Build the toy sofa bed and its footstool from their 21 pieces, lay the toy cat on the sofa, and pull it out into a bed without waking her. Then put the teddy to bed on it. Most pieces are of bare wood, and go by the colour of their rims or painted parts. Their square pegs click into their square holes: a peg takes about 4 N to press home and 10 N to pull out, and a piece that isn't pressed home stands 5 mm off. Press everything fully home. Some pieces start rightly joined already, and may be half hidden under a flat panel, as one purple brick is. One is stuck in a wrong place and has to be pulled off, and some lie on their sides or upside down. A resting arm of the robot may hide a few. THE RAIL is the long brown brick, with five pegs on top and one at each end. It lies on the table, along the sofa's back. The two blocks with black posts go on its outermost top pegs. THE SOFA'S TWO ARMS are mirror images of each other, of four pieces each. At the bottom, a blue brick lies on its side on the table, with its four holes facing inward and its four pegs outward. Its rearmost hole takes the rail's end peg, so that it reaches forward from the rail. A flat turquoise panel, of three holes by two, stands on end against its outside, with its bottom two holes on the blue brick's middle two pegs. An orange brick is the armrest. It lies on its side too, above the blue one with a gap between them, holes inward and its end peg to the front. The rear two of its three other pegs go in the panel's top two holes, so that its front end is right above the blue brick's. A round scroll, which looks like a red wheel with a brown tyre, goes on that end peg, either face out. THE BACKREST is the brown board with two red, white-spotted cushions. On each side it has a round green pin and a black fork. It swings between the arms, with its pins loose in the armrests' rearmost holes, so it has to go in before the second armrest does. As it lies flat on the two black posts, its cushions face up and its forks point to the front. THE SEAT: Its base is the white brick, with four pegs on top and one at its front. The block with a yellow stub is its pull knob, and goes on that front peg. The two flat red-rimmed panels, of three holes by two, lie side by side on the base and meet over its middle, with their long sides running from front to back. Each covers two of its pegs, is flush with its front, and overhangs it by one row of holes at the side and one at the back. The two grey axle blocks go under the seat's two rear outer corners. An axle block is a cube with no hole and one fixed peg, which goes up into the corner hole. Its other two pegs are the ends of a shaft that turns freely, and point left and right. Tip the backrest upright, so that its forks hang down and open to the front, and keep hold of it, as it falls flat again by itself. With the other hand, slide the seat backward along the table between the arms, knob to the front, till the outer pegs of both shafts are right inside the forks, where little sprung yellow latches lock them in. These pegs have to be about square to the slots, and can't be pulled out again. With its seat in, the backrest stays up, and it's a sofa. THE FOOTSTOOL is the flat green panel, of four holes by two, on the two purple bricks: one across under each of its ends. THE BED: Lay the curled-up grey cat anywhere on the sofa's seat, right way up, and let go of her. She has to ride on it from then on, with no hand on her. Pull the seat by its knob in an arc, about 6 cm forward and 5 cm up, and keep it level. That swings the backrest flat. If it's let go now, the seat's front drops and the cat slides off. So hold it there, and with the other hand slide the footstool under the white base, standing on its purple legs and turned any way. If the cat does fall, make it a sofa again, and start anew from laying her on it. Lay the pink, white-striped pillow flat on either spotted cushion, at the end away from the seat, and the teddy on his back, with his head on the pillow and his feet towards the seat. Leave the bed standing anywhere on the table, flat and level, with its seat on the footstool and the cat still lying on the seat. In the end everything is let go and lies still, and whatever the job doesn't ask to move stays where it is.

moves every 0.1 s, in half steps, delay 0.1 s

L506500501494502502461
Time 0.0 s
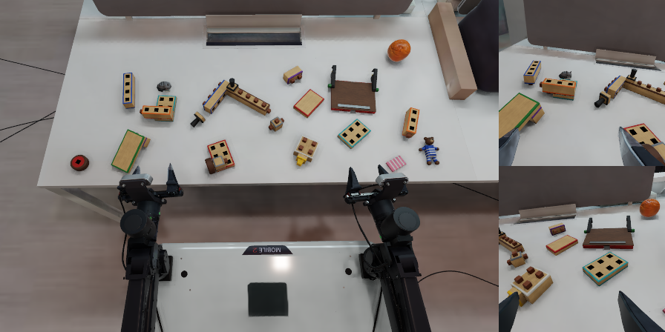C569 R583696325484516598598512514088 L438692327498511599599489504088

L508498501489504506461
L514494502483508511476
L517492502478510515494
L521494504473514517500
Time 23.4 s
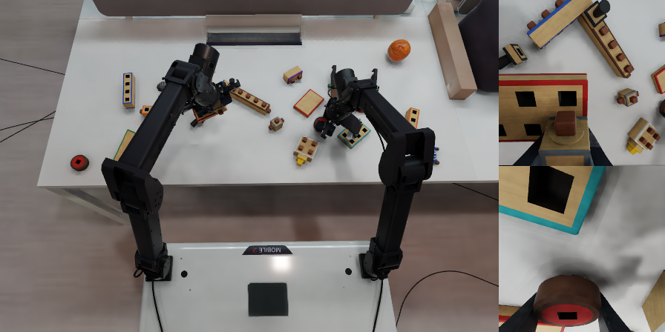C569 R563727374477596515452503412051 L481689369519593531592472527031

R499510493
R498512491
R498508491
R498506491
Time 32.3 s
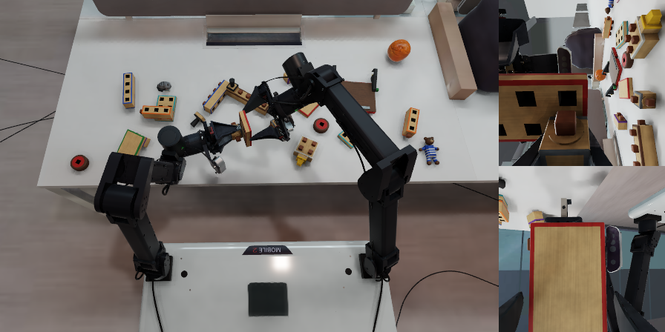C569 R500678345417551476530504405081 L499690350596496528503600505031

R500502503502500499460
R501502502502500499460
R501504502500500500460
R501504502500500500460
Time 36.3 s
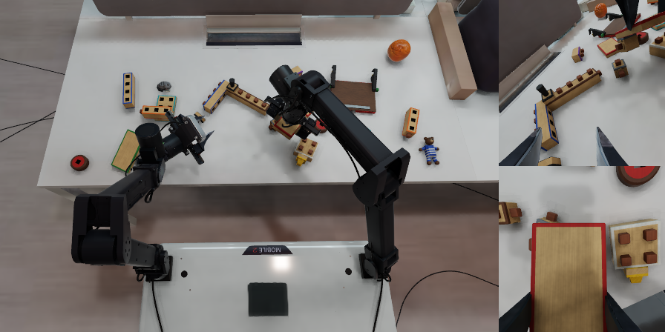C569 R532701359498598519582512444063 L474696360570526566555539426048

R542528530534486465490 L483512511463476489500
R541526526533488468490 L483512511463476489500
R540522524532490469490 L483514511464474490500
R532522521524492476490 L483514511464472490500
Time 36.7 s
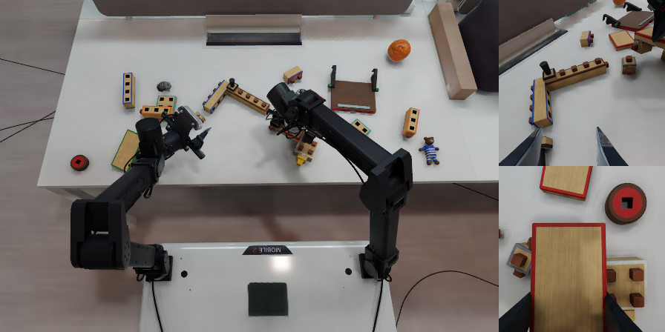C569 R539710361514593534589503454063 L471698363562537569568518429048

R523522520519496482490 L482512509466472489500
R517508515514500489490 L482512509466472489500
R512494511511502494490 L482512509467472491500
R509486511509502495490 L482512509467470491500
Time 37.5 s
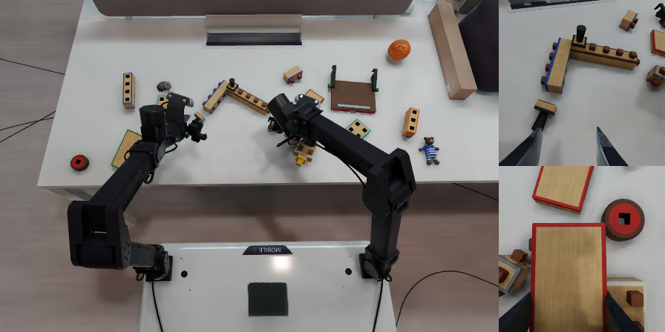C569 R542714363520588542591500458063 L464701367541558570590485459048

R505494503 L481516508471466493500
R503496503 L481516508472466494500
R501498502 L479516509471464495500
L479514509472464497500
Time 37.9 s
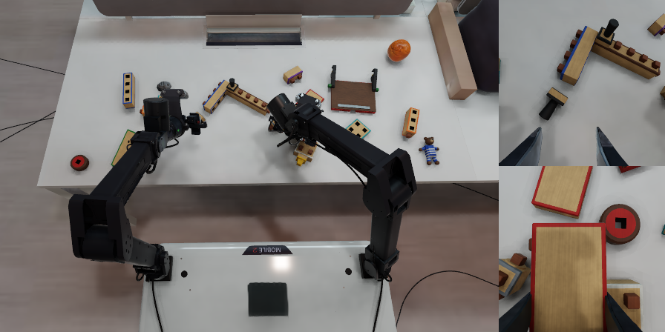C569 R542714363521588543590499457063 L460703370530569566595475483048

L478516508473464496500
L477516506475462497500
L477516506476462499500
L478514508477462500500
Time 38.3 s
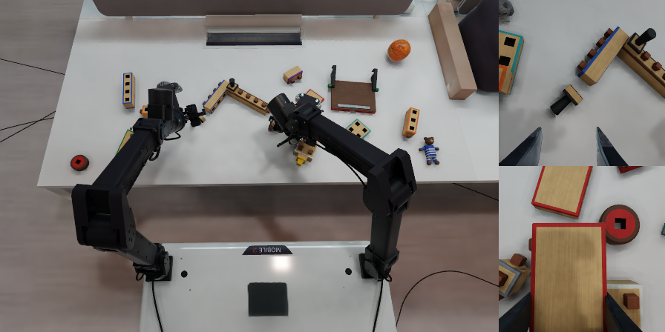C569 R542713363521588543590499457063 L456705372517578561595472509048

L475516507476460502500
L475516507477460503500
L474516506480458503500
L473514504481458505500
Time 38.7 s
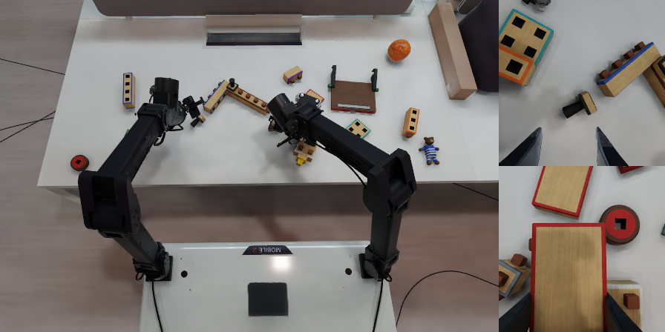C569 R542713363521588543590499457063 L452707375503585553590474536048

L473514504482458507500
L473514504483458508500
L473514504485458510500
L471514503486456511500
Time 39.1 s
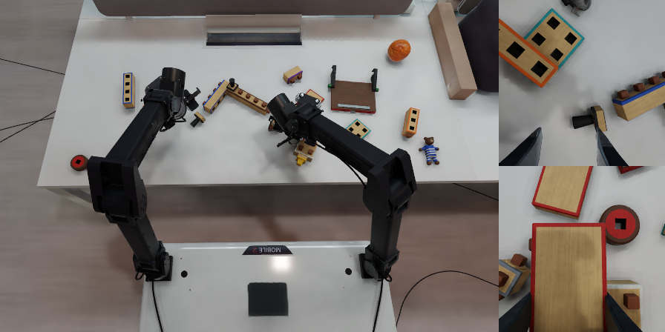C569 R542713363521588543590499457063 L448709377488589544578481560048

L470514504486456514500
L468512502487458516500
L468512502490458516500
L468510502492458519500
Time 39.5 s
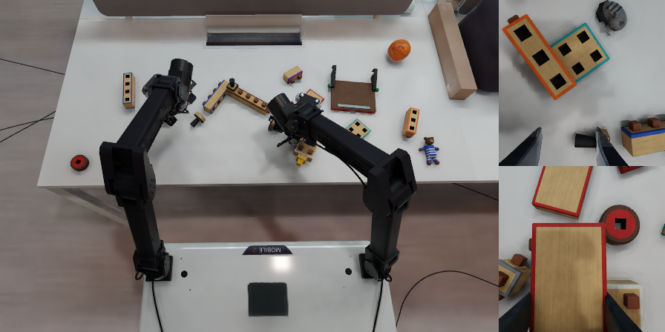C569 R542713363521588543590499457063 L443710380473590533560490579048

L467510501494458521500
L467510501495458522500
L466508502496460524500
L466508502499462527500
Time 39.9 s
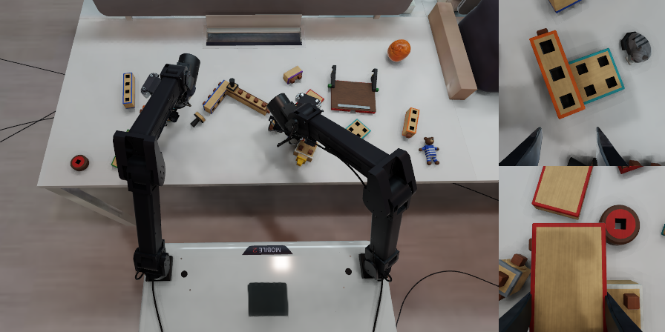C569 R542713363521588543590499457063 L438712382457587522538496592048

L464508500500462528500
L473504496498476520500
L475502492497480518500
L476500496498482520500
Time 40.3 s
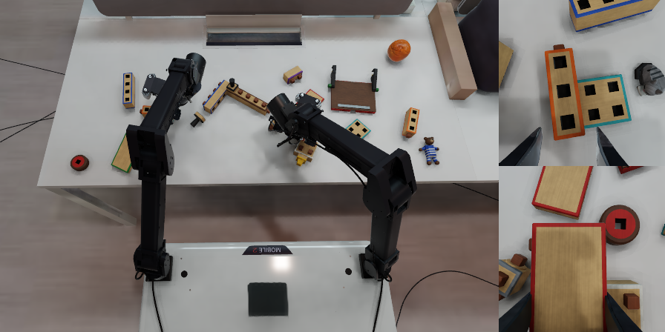C569 R542713363521588543590499457063 L434714384444581513519497598048

L477504493498482520500
L480508491494488515500
L482506491493492513500
L482508491492494512500
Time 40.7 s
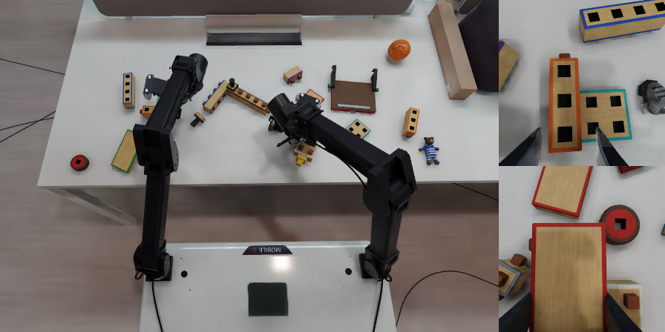C569 R542713363521588543590499457063 L432715385437577508510497599048

L483508488490494510500
L486502488492496509500
L487498490493498508500
L488496492493500508500
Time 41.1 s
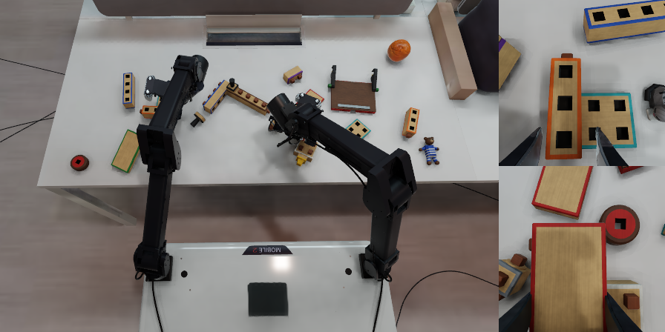C569 R542713363521588543590499457063 L431717385436576505506499600048

L490496490493502508500
L490496490493502508500
L491496492495500507500
L493494495
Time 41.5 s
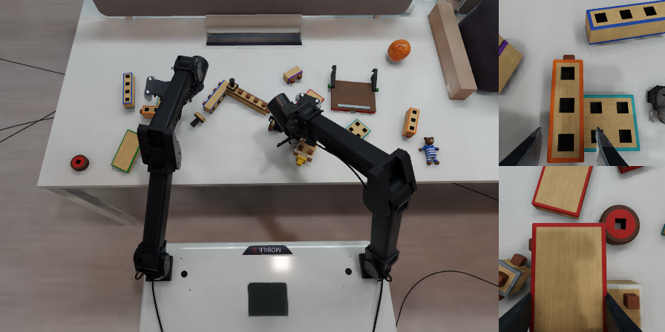C569 R542713363521588543590499457063 L430717384435575504506500600048

L495498497
L497502497
hold
hold
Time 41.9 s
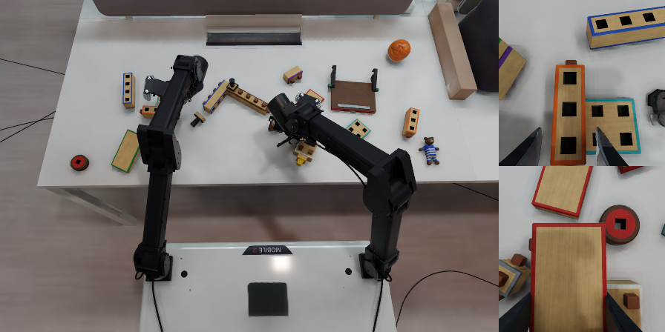C569 R542713363521588543590499457063 L429716384433575503506501600048

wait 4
R501500492
R501500482
R500500472
R497502471
R500502477
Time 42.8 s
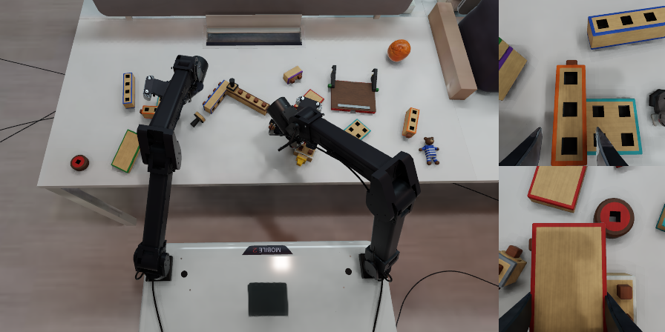C569 R543713360521588543591499458063 L429717384433574503506501600048

R499502483
R500502490
R498504491
R500506487
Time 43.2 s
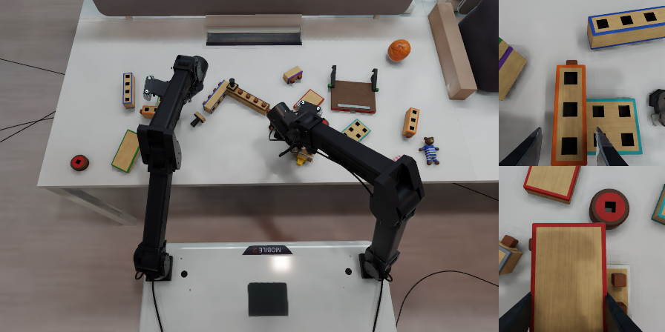C569 R543713357521588543591499458063 L429717384433574503506501600048

R499508486
R498508491
R499508498
R500506500
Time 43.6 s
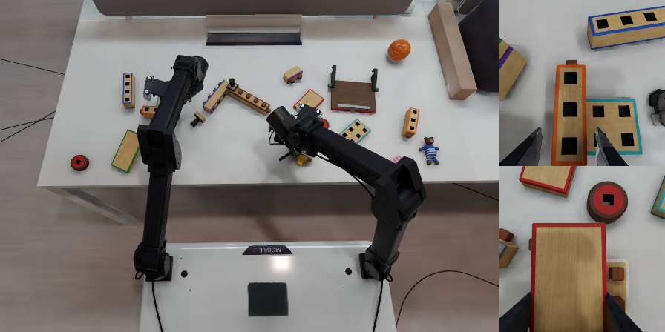C569 R543714355521588543591499458063 L429717384433574503506501600048

R502504499
R502504499
hold
hold
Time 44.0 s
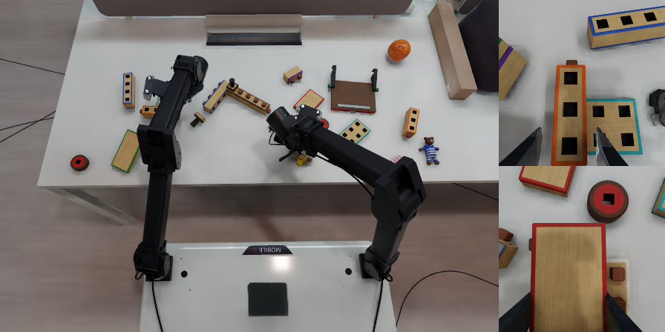C569 R543715355521588543591499458063 L429717384433574503506501600048

R500504500 L476502502499500506500
R500504500 L450504505500500513500
R500506500 L447516507502500509500
R500508500 L458520511505502503500
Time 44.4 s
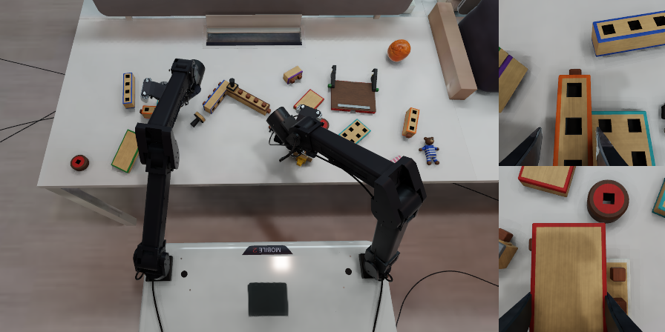C569 R543715355521587544590499457063 L424720383430571501505504600048

R500510500 L479516512507502499500
R500510500 L490508513507502499500
R500514500 L498496510
R501518502 L499490508
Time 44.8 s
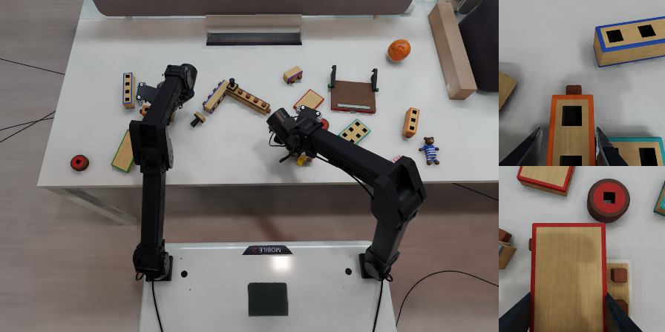C569 R543716355521587544590500457063 L419724383429571501505503600048

R498526491494500499490 L499488506
R498534481488500502490 L499488506
R498532481488500502490 L499488506
R496538475484498503490 L499488506
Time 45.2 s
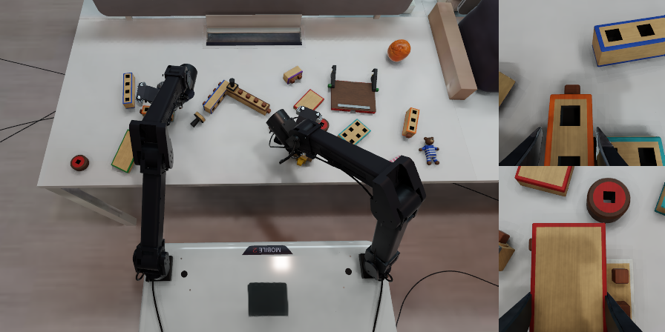C569 R543717355522587545590500457063 L419724383429571502506503600048

R496544470480496503490 L500490503
R496546467477498503490 L500496503
R495546465477496503490
R494550461475496504490 L500500500500500500460
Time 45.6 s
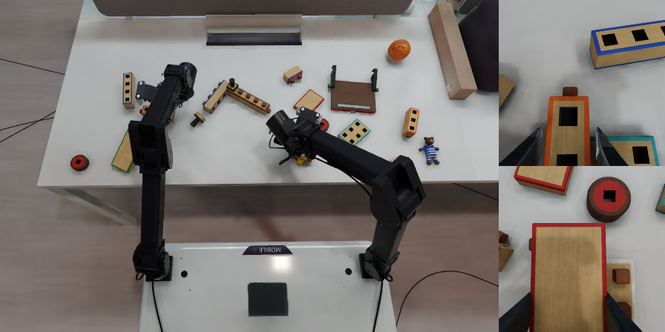C569 R543718355522586545590500457063 L419723384429571503506502600048

R496552460473496504490 L500500500500500500460
R493554457473496504490 L500500500500500500466
R494558451470496504490 L500500500500500500469
R494558454470496504490 L500500500500500500469
